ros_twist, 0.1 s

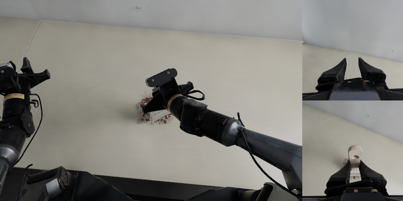R 299 17 197, 64 38 -67, 55 -83 5, 23. L 304 429 279, 91 38 -16, 39 -92 1, 35. Camera -24 17 790, 43 3 -90, 9 -100 1

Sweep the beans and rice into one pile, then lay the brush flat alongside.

right_twist: {linear: {x: 0.017, y: -0.073, z: 0.000}, angular: {x: -0.13, y: 0.10, z: 0.53}}
right_gripper: {position: 0.000}
left_twist: {linear: {x: 0.000, y: 0.000, z: 0.000}, angular: {x: 0.00, y: 0.00, z: 0.00}}
left_gripper: {position: 0.036}
